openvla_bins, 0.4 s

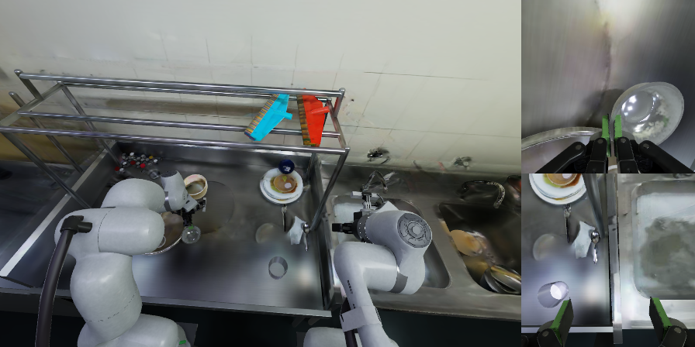R 316 197 769, 1 23 97, 100 5 -2, 87. L -366 277 1130, 9 81 59, 22 56 -80, 7. Camera 1096, 2 -67 -74

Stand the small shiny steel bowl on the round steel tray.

128 128 128 128 128 128 255 98 113 138 129 131 132 0
